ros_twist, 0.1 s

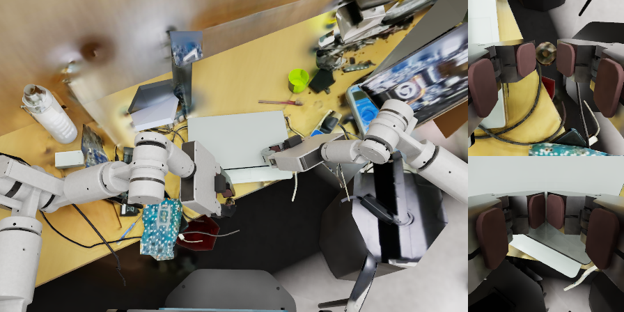R 553 -115 71, 34 42 -84, 51 -83 -21, 17. L 390 2 79, 0 -34 -94, -100 -2 1, 25. Camera 73 -18 1241, 37 1 -93, 2 -100 0

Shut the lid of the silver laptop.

right_twist: {linear: {x: -0.003, y: 0.007, z: -0.040}, angular: {x: 0.00, y: 0.00, z: 0.00}}
right_gripper: {position: 0.017}
left_twist: {linear: {x: 0.000, y: 0.000, z: 0.000}, angular: {x: 0.00, y: 0.00, z: 0.00}}
left_gripper: {position: 0.025}
